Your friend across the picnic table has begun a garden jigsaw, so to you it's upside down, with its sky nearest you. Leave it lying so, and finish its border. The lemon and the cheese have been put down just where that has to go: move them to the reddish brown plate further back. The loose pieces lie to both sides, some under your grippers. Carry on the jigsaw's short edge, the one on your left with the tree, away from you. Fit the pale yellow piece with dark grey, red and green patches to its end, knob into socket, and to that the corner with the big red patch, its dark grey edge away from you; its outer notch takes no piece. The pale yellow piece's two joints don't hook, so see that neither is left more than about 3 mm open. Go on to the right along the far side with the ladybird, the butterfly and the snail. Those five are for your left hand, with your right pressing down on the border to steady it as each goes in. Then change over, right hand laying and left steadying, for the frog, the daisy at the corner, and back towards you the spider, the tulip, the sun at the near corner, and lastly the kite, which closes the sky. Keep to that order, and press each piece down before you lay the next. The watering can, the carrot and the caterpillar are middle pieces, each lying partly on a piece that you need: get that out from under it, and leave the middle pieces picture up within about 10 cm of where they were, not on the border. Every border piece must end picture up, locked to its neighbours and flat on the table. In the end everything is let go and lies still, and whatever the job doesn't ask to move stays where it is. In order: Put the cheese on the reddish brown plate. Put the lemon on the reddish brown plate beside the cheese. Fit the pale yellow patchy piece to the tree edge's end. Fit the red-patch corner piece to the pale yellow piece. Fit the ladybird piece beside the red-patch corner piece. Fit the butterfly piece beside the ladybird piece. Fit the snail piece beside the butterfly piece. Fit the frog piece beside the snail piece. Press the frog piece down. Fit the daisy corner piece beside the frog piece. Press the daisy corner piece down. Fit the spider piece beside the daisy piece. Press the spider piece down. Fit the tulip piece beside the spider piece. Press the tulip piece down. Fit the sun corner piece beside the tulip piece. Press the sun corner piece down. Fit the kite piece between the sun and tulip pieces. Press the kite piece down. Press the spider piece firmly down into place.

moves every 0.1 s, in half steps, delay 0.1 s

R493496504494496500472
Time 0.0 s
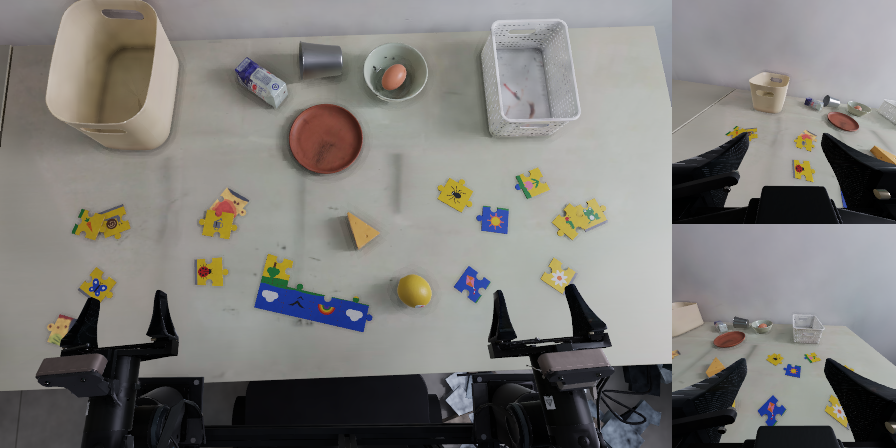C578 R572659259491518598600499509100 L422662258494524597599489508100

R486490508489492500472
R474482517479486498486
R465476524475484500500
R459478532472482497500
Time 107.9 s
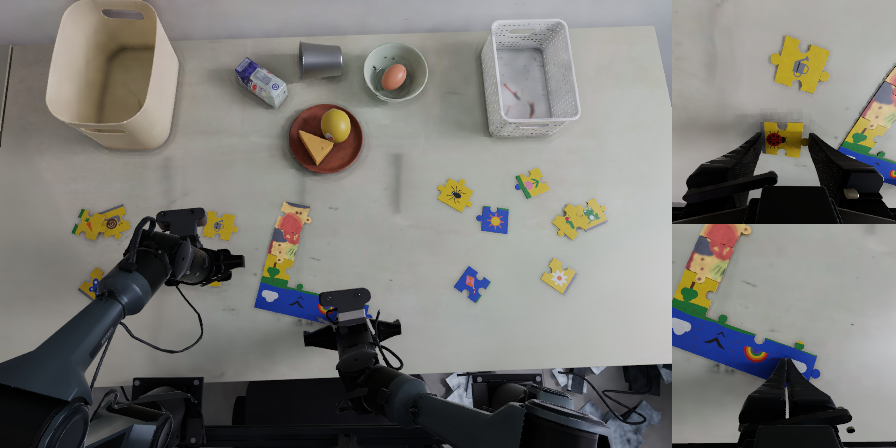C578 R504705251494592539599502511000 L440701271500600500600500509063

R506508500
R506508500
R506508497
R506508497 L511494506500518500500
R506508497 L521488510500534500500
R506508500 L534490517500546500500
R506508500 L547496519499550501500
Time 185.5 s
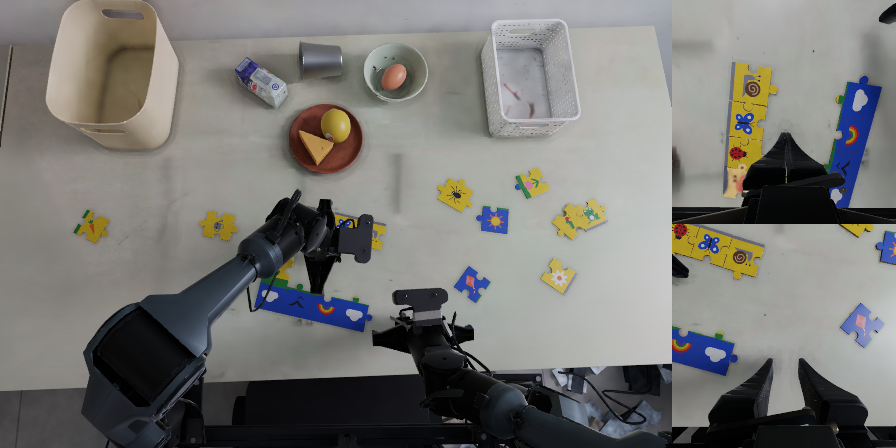C578 R535699250500594535600499503038 L496702278521598496491498400000

R561490538493526504522 L446476480503490489500
R571490543493526504508 L445478479503490489500
R552492530496518504500 L462478487504492490500
R551492531497518506500 L462482487504492490500
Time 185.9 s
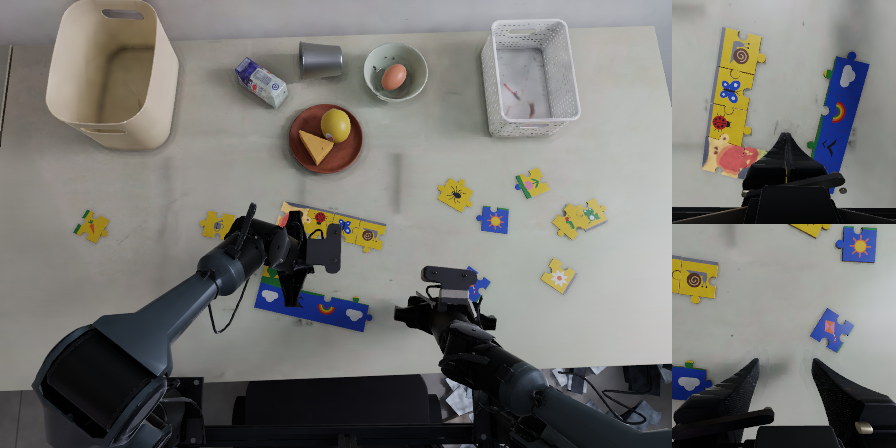C578 R546699256505595530599498488067 L485702273525597497497498400000

R558490536497522506500 L456484484504492490500
R568490543497524506500 L446488480504490490500
R549490533499518504500 L462488487503492492500
R548488537500518506500 L470488490504492490500
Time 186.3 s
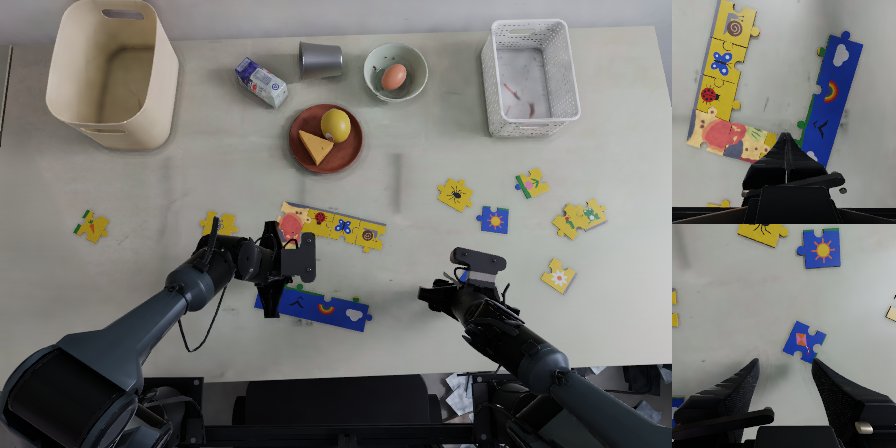C578 R556700261509596525597498476067 L477702269529596499502498400000

R555486544499522507500 L475490491504492490500
R565486551499524507500 L470492490504492490500
R548490540500518506500 L480492494504494493500
R549490538499518504500 L493488501504496493500
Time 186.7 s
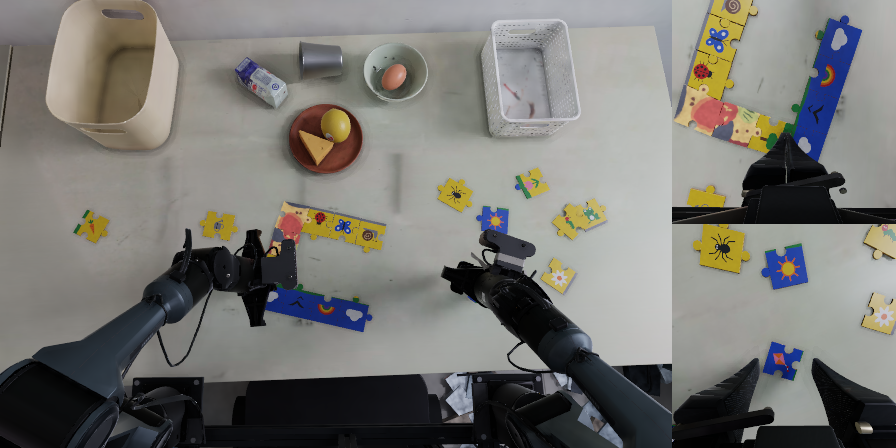C578 R566699266510597521593499464067 L471704266532595500507498400000

R559490543499522504500 L504484507506498494500
R570490548497524506500 L507482507504500496500
R552490536499518504500 L507482507
R554490534499518504500 L506482506
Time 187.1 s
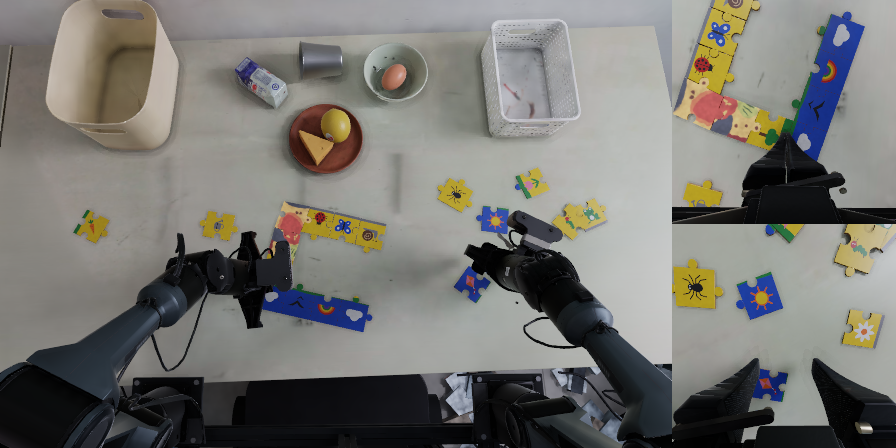C578 R576699273510598518588500453067 L470704266533594502509499400000

R563490536496522504500 L506486506
R575488541494526506500 L504490504
R554488531496520504500 L503494503
R555488530496520504500 L503496500
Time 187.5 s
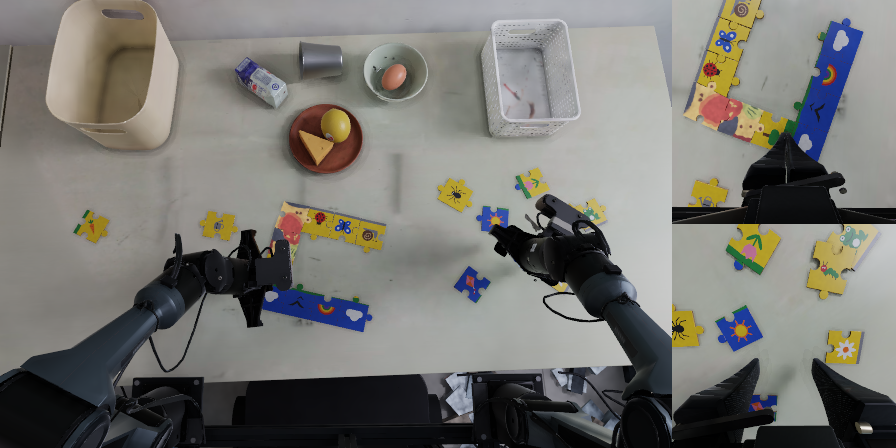C578 R586700278510599514582500442067 L470702267534594504509501400000

R563490533497522506500
R575488541497526506500
R552488530499520504500
R552488530497520506500
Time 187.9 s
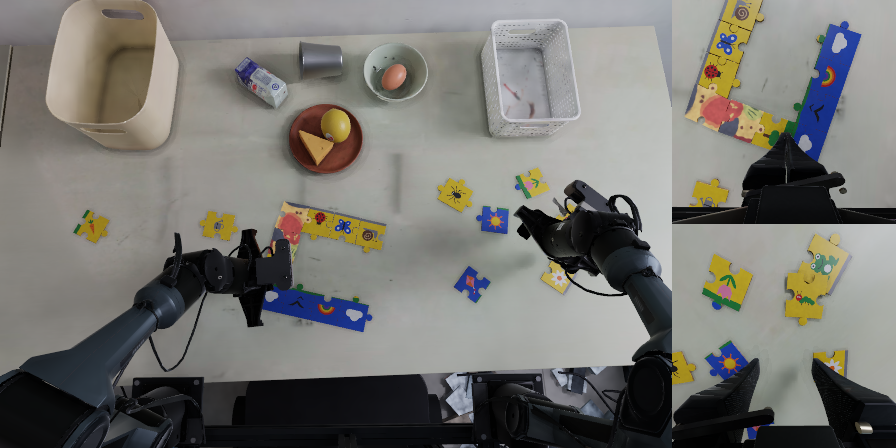C578 R596700284509599510574500433067 L470702267534594504509501400000

R561488533497524506500
R575486539496528507500
R554484529500520506500
R554486529500520506500
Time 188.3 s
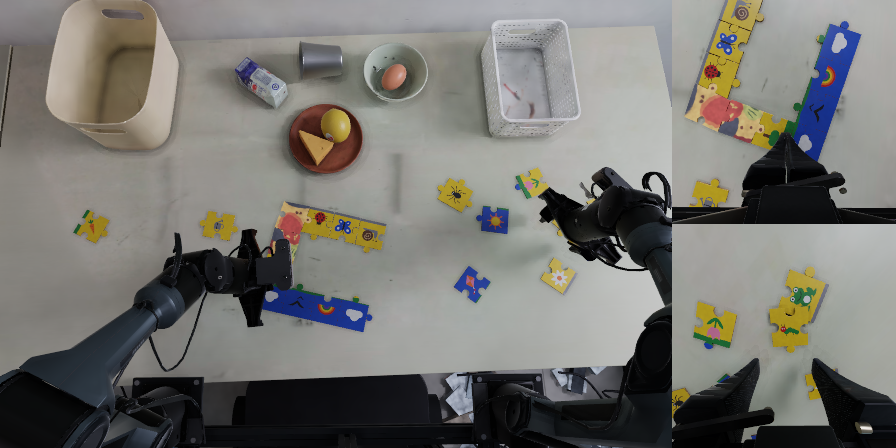C578 R606700289508600506565499424067 L470702267534594503509501400000

R555486530499520507500
R558486533499522507500
R549484527500518506500
R532484519500514506500
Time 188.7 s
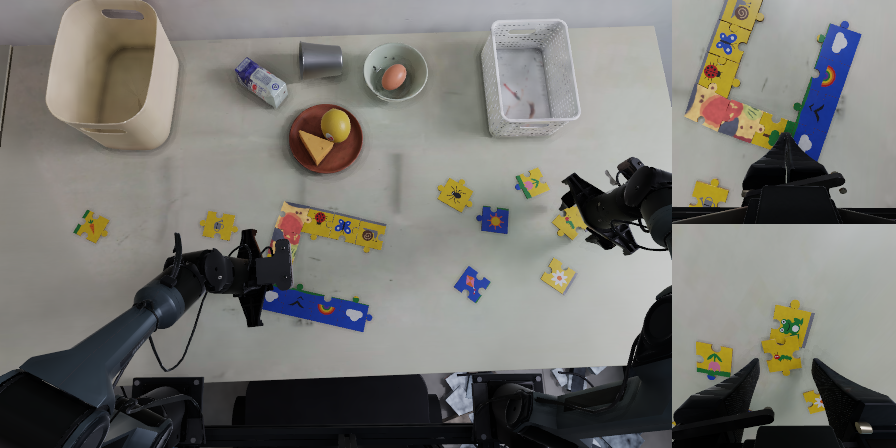C578 R615700294505600503556500417067 L470702267534594503509500400000

R527488516500514506500
R524490513500516506500
R524490513501516504500
R520488511501514504500
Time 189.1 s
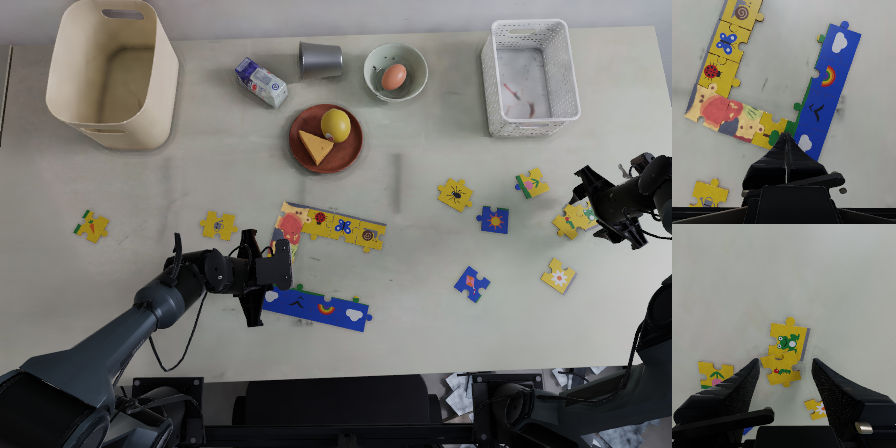C578 R620701296503600501551499414067 L470702267534594503509500400000

R518486513501514504500
R517486511501512504500
R517486511503512503500
R517486509503512503500
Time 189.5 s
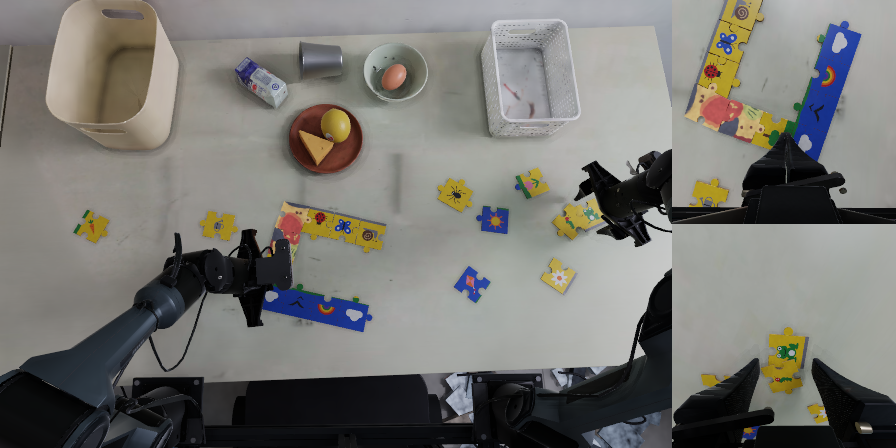C578 R622702298502600500546499411067 L470702267534594503509500400000

R513486507503510503500
R507484504501508501500
R504484504
R503482503
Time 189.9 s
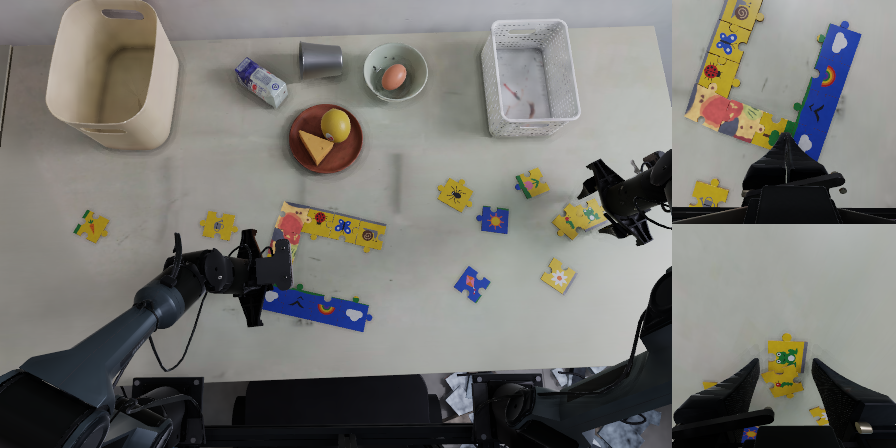C578 R624703299501600500543499410067 L470702267534594503509500400000

R501482504
R501482504
R501484504
R503486503
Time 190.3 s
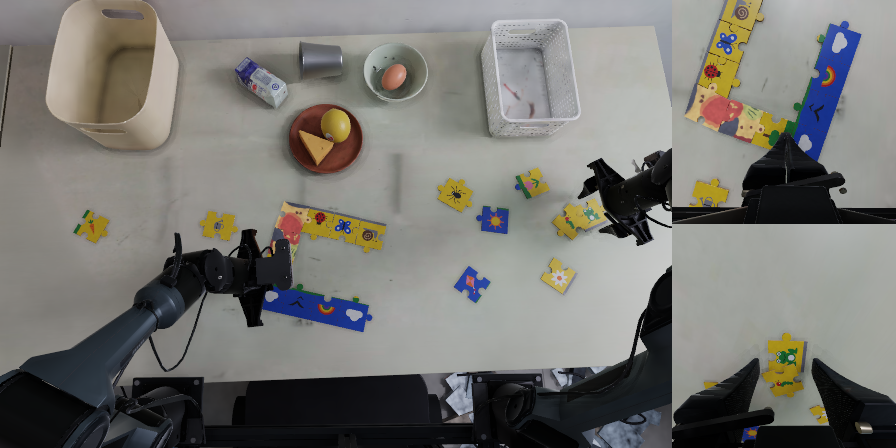C578 R624702299501600499542499409067 L470702267534594503509500400000

R503488503
R503492503
R501496501
hold
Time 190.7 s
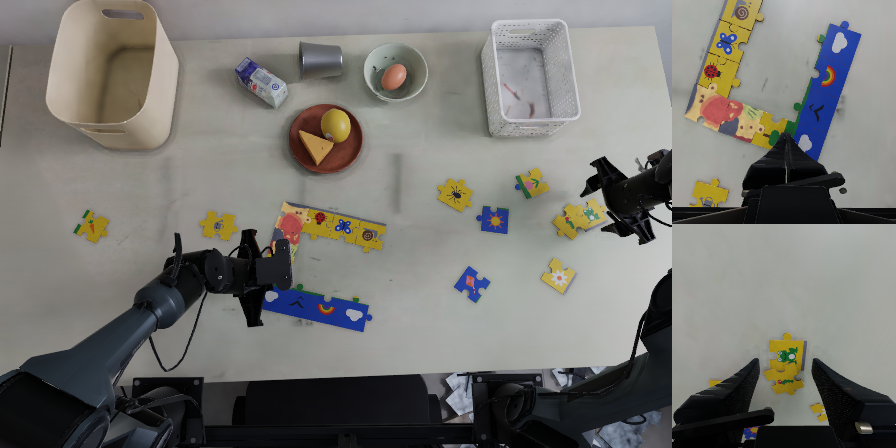C578 R624701299501600500541500409067 L470702267534594503509500400000

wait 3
R500512497 L500508500
R500520494500504500500 L500514500
R500522494 L499514501
R501524496 L497518500
R501526499 L497518497
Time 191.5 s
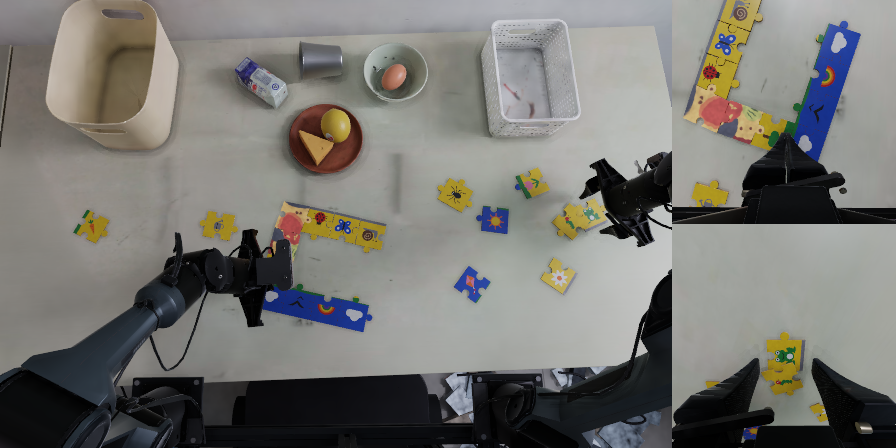C578 R624702298501600500540500408067 L471702267534594503508501400000

R501526499 L497518497
R500528497 L496520496
R499530499499502501500 L496526496
R499530499 L496528496
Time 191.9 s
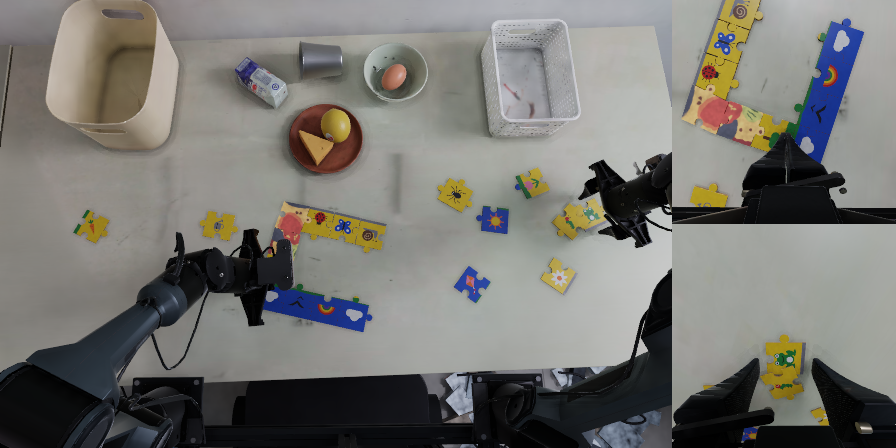C578 R624703298501600501539500408067 L471703267535594504508501400000

R499528499 L496524496
R499522499 L496518496
R499518499 L496514496
R499516499 L494512494
